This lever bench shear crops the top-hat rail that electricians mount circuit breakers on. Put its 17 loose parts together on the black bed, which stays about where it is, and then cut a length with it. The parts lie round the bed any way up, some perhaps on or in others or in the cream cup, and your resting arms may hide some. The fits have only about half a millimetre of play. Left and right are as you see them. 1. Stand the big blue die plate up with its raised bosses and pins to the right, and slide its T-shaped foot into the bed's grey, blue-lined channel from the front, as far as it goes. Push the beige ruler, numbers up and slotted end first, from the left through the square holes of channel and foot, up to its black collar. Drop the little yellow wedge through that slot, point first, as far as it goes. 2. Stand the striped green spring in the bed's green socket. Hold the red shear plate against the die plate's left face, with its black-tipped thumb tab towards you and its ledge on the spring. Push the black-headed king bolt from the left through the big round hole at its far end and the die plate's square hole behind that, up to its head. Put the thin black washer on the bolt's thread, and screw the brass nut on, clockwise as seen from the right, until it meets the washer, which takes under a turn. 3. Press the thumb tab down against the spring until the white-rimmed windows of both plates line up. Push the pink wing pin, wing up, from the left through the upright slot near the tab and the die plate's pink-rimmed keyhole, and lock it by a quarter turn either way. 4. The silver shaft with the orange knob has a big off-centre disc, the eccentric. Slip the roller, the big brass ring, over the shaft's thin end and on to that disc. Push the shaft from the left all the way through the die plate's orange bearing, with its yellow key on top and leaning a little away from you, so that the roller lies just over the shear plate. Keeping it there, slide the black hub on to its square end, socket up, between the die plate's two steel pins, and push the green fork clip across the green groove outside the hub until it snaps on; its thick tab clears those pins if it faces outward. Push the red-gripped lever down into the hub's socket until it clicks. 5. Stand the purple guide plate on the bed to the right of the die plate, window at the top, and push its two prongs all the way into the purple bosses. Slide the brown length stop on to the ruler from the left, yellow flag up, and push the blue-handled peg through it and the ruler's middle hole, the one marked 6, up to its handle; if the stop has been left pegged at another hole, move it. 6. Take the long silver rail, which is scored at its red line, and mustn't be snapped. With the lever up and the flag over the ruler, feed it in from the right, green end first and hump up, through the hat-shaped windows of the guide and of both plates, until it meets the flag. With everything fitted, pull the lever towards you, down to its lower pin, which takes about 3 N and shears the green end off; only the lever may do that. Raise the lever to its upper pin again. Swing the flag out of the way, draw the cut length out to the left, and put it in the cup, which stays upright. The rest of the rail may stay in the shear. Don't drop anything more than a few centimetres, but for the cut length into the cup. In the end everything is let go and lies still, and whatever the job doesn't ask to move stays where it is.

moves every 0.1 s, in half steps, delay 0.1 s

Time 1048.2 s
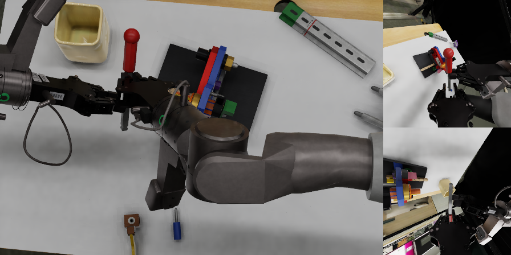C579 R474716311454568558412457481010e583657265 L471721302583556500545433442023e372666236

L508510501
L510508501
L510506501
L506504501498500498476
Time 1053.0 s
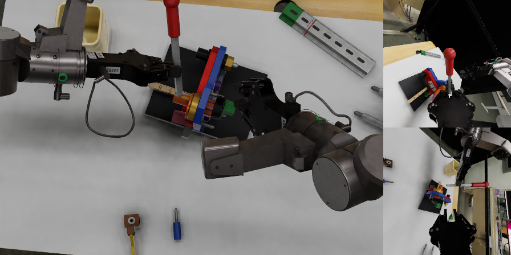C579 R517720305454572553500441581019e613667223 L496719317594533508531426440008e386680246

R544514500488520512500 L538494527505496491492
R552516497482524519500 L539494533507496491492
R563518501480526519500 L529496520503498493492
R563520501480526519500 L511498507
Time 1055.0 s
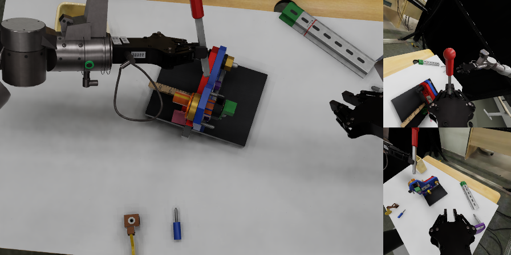C579 R555730305451571550580515558019e620654203 L503718322596527511528426438008e392683250

R514504500486520514500
R514504500488516512500
R510502499488518514500
R510502501482524519500
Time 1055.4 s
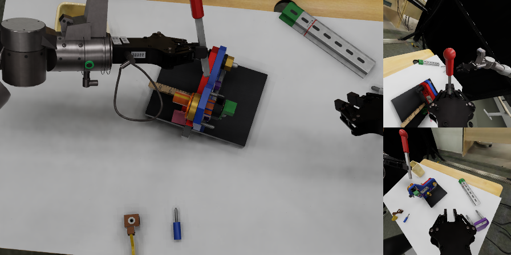C579 R557730305449570550585529545019e620654203 L503718322596527511528426438008e392683250

R508504499489514510500
R504502501
hold
hold
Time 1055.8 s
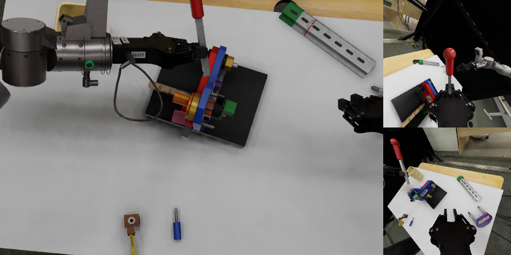C579 R558731305450571550586534538019e620654203 L503718322596527511528426438008e392683250

hold
R500498500503494495500
R498498500507488491500
R496496501510480484500
R494496499513474480500
R488492502515472480500
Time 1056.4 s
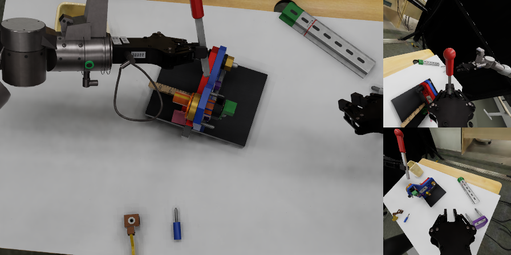C579 R558731305451573548583521552019e620654204 L503718322596527511528426438008e392683250

R486492502514472482500
R484488502514472482500
R484486502515472480500
R478484503515472480500
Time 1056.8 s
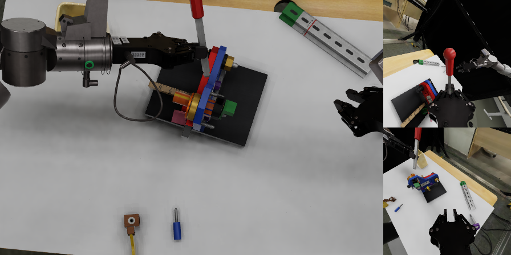C579 R556729306453575547572502569019e620655205 L503718322596527511528426438008e392683250

R476484503513472480500
R474482504513472480500
R475482506515472480500
R472480504516472482500
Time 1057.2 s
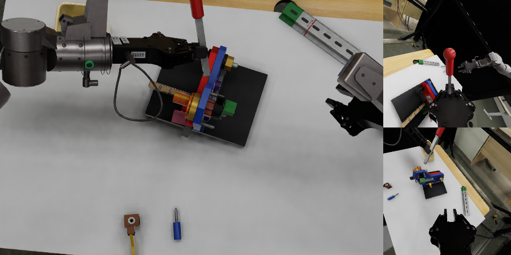C579 R552726306456577545555484582019e620657208 L503718322596527511528426438008e392683250

R472480504516472482500
R471478506515472480500
R466476505513472480500
R465474507513472480500
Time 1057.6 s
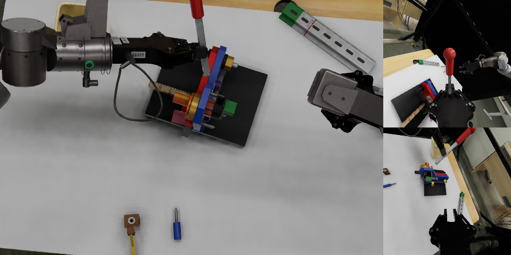C579 R546722307458579545534468589019e619658211 L503718322596527511528426438008e392683250

R467476507515470480500
R465474507516470482500
R465474507516472482500
R463474507515472480500
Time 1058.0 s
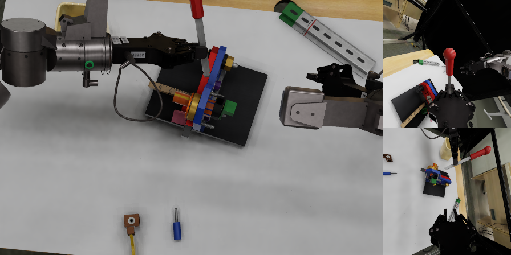C579 R540718309461580545509455589019e617660217 L503718322596527511528426438008e392683250

R463476507515472480500
R461474508515472480505
R463474507515470480505
R461474508515470480500
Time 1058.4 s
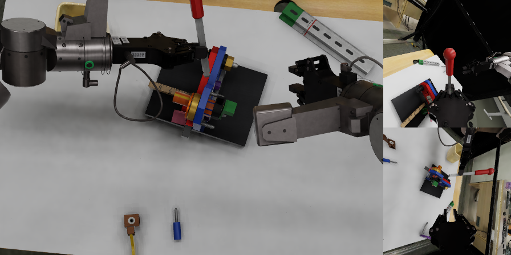C579 R533713310464581546483446582023e615661224 L503718322596527511528426438008e392683250

R465476509515472480500
R463476507515472480500
R463476509515472480500
R463476509515470480500
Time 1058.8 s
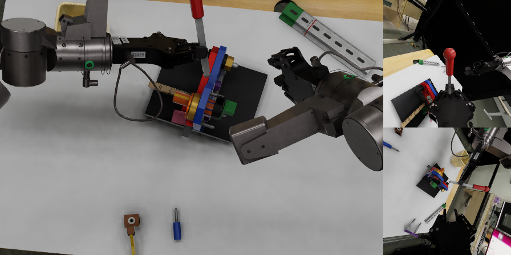C579 R526709312467581548459442570023e612662231 L503718322596527511528426438008e392683250

R465478509515472480500
R467480511515472480500
R467480509513472478500
R469482510515474478500
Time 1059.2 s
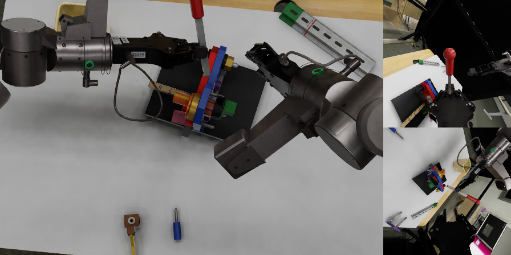C579 R519705314470581550436444553023e608661239 L503718322596527511528426438008e392683250

R469482512515472480500
R471486510513472480500e487470536
R473486512515472478500e487464536
R476486514517472477500
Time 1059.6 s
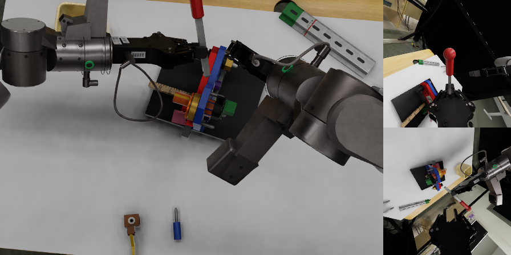C579 R513702316471580553419450532023e605658246 L503718322596527511528426438008e392683250

R477488511517472477500
R479492511515472478500
R479492511515474480500e488466526
R482494513515474480500e490462526
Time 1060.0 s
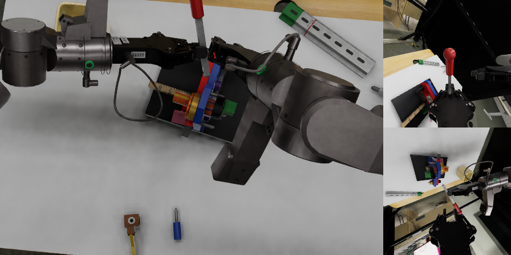C579 R508700318472578556409461509023e602653252 L503718322596527511528426438008e392683250

R486496512515472478500
R488498514515472478500
R488502512515472478500
R490504512515474478500
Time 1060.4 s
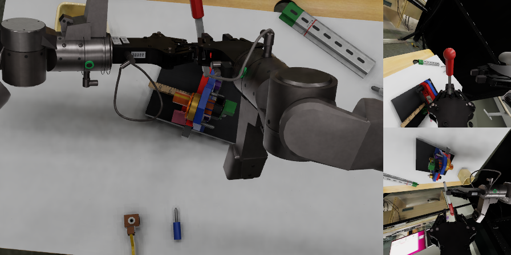C579 R505699320472576559404476485023e600648255 L503718322596527511528426438008e392683250

R492506511515474480500
R495510511510484486500e495480509
R499512510503494493500e495484507
R498510512
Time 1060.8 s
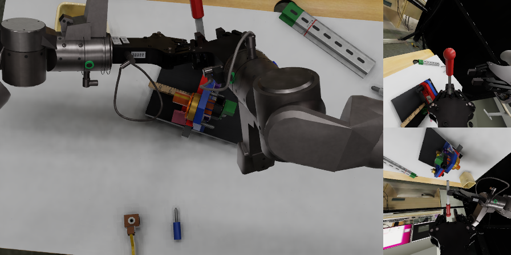C579 R503701322472575560405487471023e598646257 L503718322596527511528426438008e392683250

R498510512502498498500
R497512508502496498500
R499512506
R501508504
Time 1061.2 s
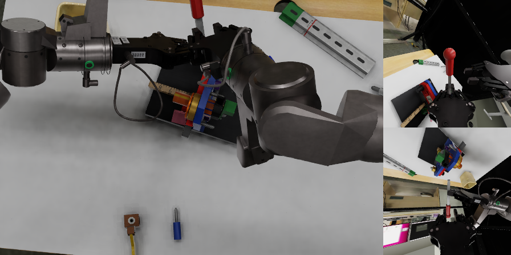C579 R503703324471574561405488469023e597646258 L503718322596527511528426438008e392683250

R502504502
hold
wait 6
R497510508
R495520519
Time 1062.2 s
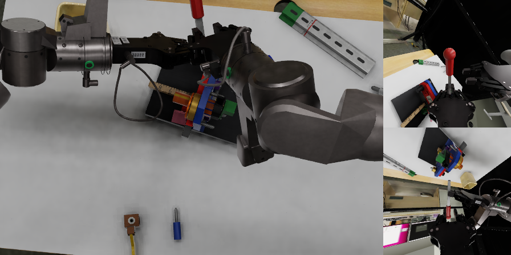C579 R503704325472574561405489470023e597646259 L503718322596527511528426438008e392683250

R495516511
R495514509
R492514511
R493516511
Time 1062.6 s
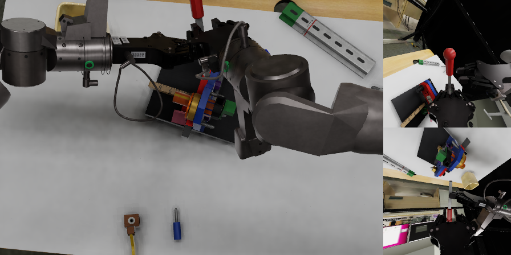C579 R502707328472574561405489470023e595647260 L503718322596527511528426438008e392683250

R495508507
R495508507
R493508507
R493510507
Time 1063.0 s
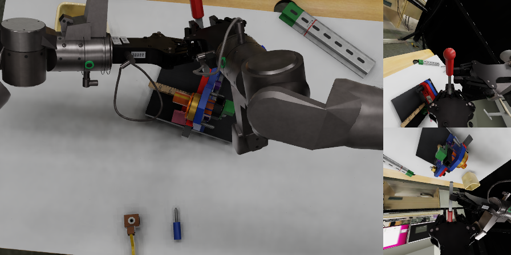C579 R501709330472574561405489470023e594648260 L503718322596527511528426438008e392683250

R493510509
R495510507
R496506503500502502477
R496500501500502502477
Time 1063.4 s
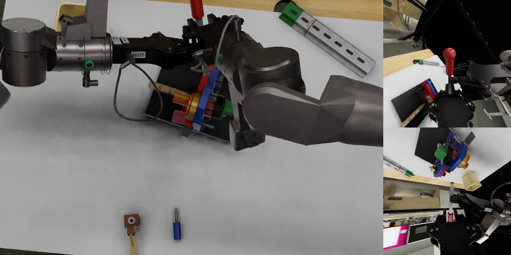C579 R500711331471574561405488470014e593649261 L503718322596527511528426438008e392683250

R500498502500500500487
R500496502500500500491
R500496502500500500491
R498496502500500500492
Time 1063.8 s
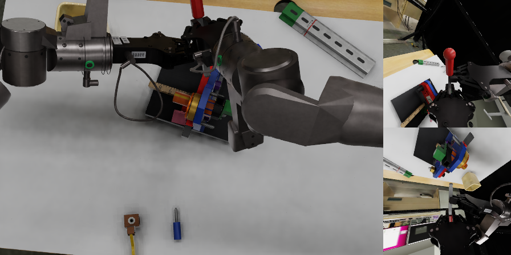C579 R500711331471575560405488470009e593649261 L503717322596527511528426438008e392683250

R498498502
R500496502
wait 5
L500500500500500500514
L500500500500500500511
L498500500500500500509
hold
hold
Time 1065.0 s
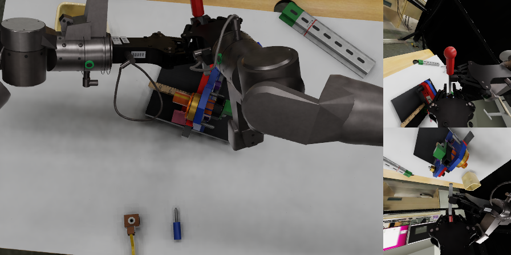C579 R500711331471574561405488470010e593649261 L503717322596527511528426438018e391683249

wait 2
L481494497
L463490495
L453486497
L453486497
L459492494501496504500
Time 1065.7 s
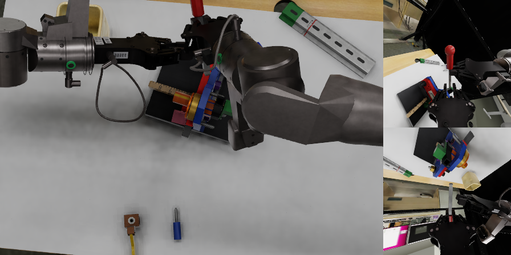C579 R500711331471574561405488470010e593649261 L494715321596527511528426438018e387680247

L465498493501494510500
L452504489504490516500
L436506491505488521500
L446508492505490518500
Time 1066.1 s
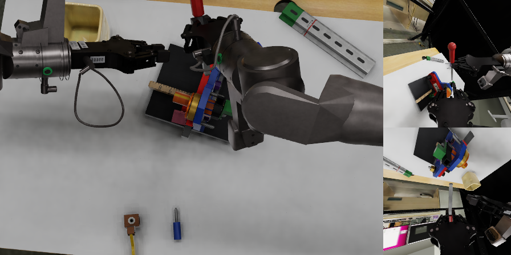C579 R500711331471574561405488470010e593649261 L483717320591537518540431439018e380675241

L449510493505490518500e473478467
L438518491505490520500
L430520492505490521500
R493504495 L430526494505488523500
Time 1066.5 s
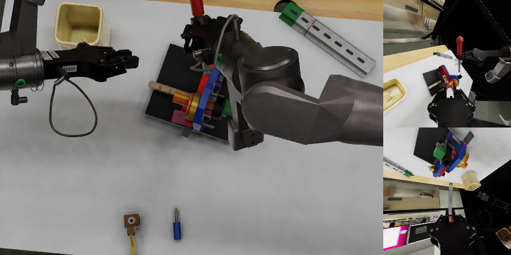C579 R500711331471574561405488470010e592649261 L471720319583549526554440441018e373669235

R487506492501502504491 L432524494505490523500
R480506489 L434526491505490521500
R487504492 L459516496504494514500
R473506484499500508491 L459518494502494514500
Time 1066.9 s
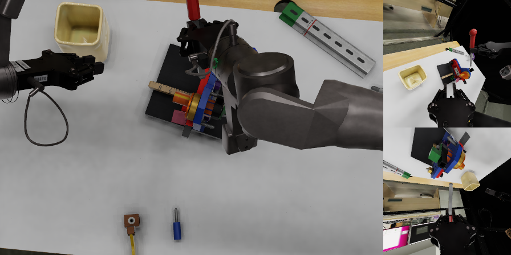C579 R498712330471574561405486471010e592651261 L459725318573559533566451443018e368661230

R458510474498502512491 L443522496505492520500
R458512472495500511491 L445522494503494520500
R451508467496500515491 L457518494502496516500
R444510462497502519491 L459516496504494516500
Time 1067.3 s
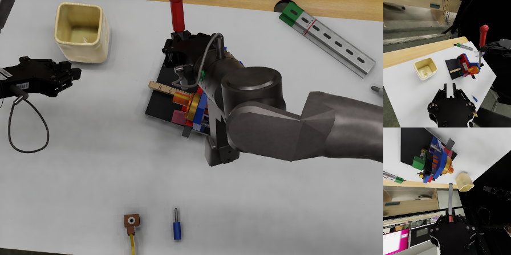C579 R491714325466572560406477474010e589655262 L448729317564567538574461445018e366655227

R446510459496502517491 L463514495504494514500
R447508457494504517491 L494502489496504503500
R443506454493504519491 L518494485493510495500
R459504467496502513491 L516492496497506494500
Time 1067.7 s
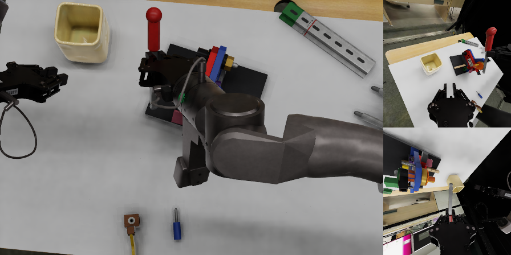C579 R480716316458569559409464478010e586660262 L445730315562570536574463444018e365653227

R466502473495502511491 L528484486490512489500e507522503
R463500469496504513491 L546474471482522484500e510532511
R472500476497502508491 L550460471481522480506
R488498490 L545456475483520482506
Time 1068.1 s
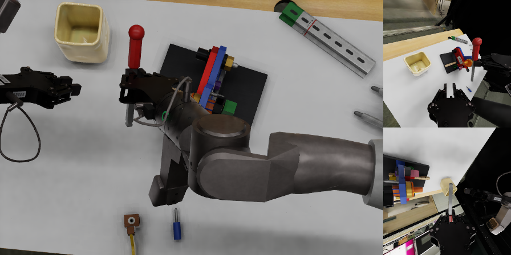C579 R474717311455568558411457481010e584664262 L453725309572566520562449440020e367657228

R496496501 L526474486490512489500
R496496501 L521476489493510491500
R496496501 L520474483488510490500
R498496502 L520474487490508489500
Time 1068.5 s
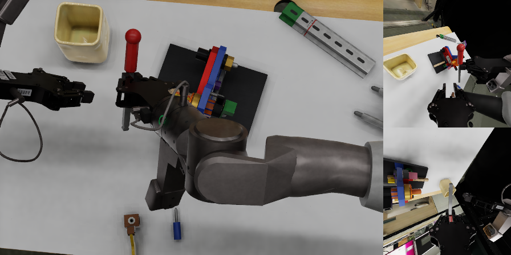C579 R474717311455568558411457481010e583664262 L458720305579561507553440440023e368659231

L516480488493508493500
L513484490493506495500
L514492496495504497500
L516500498
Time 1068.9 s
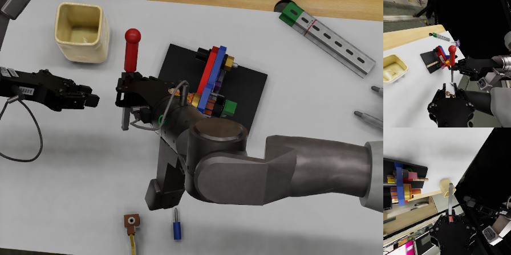C579 R474717311455568558412457481010e583664262 L461717303581559501548435441023e369660233

L518502497
L518502495497502496500
L518502495
L514502498
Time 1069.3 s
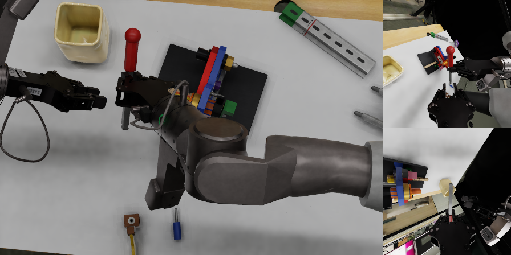C579 R474716311455568558412457481010e583664262 L464717302582557499546433441023e370662234

L508500499e499494506
L506498499e499490506
L500500500
hold
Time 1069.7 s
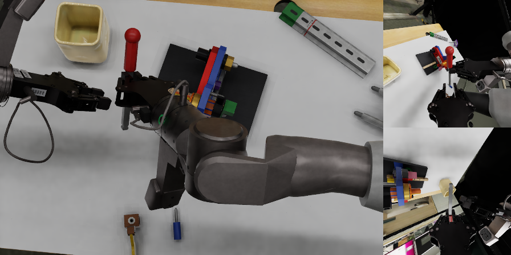C579 R474716311455568558412457481010e583664262 L465717302582557499546433441023e370662235

hold
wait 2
L512506500
L524514501500500498500
L520508499
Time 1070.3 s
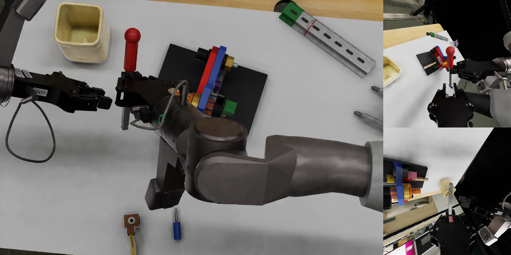C579 R474716311455568558412457481010e583664262 L467718302582557499546433441023e370663235

L516510500
L516512500
L520512497
L512508498
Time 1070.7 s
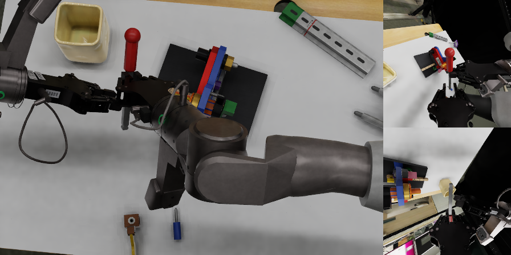C579 R474716311455568558412457481010e583664262 L470720302582557499545433441023e372665236

L510506499
L510508501e501498506
L512510500e501498508
L512510500
